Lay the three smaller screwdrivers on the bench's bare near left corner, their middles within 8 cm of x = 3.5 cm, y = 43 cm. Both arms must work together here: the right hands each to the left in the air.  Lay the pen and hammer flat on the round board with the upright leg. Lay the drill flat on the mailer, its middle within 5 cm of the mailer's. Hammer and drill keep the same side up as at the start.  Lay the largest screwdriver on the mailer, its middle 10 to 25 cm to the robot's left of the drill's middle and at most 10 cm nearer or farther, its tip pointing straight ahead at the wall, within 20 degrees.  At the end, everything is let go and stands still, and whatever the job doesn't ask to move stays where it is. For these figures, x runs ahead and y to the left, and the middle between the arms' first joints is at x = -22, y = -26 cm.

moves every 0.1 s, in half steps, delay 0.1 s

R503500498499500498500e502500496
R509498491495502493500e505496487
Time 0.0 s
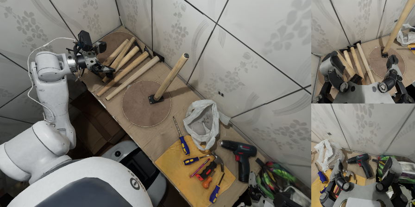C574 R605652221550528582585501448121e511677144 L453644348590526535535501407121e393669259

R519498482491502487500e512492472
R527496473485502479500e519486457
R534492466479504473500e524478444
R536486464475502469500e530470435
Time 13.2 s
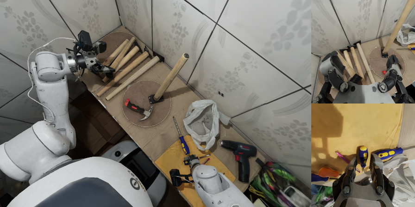C574 R542707232495598520474479594037e569586171 L453644348590526535535501407121e393669259

R500504503
hold
hold
hold
R501500502502500499463
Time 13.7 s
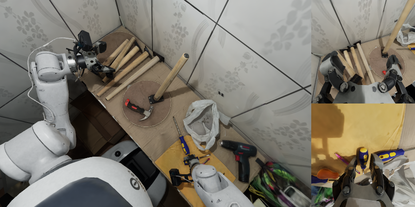C574 R542708232495598520474480594037e569587172 L453644348590526535535501407121e393669259

R500500500502500499463
R499500498500500500474
R499500498500500500474
R499500498500500500474
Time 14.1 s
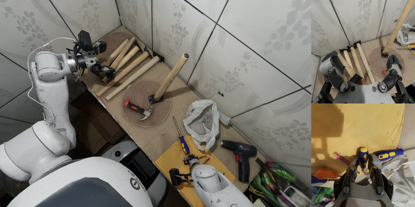C574 R542708232495598520473479594027e569587172 L453644348590526535535501407121e393669259

R498488497
R498474494
R483458493505494507490
R467450492508488511490
R435442495517476517490
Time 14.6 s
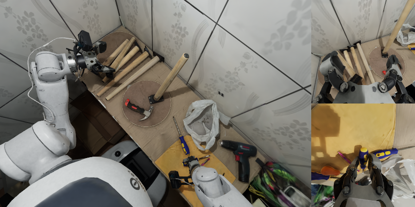C574 R539702231491597522471477593027e569584168 L453644348590526535535501407121e393669259

R410436501525464524490
R395434511533458528490
R394432524539456527490
R396430537542456524490
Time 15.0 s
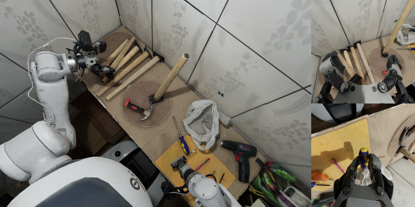C574 R520690233467588535455453576027e569581159 L453644348590526535535501407121e393669259

R402426548545456522490e508520497
R414428562542462517490e508520519
R421428568536470513490
R443446561523482505490
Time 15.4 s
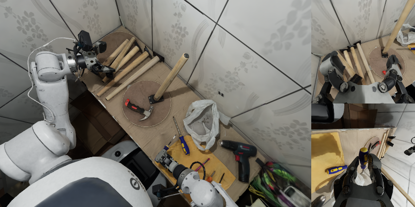C574 R501675243444569546446428543027e570584159 L453644348590526535535501407121e393669259

R458466547511490502490
R480484527506496501490
R493494510
hold
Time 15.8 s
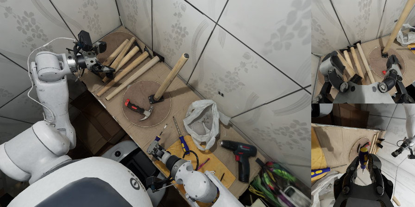C574 R494668251440564547445423533027e569583166 L453644348590526535535501407121e393669259

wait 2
L503496498e497498502
L511484495502506499500e491494509
L523466488505512497500e481488521
L536452482505518497500e472482530
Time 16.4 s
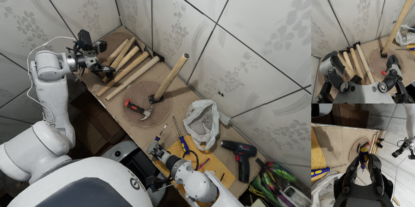C574 R494668251440564548445423533027e569583166 L454642347591524532533502406121e392668261

L547440469505524497500e465474540
L557432457505528497500e458464547
L564430442503534498500e452456554
L569434428502538499500e450444560
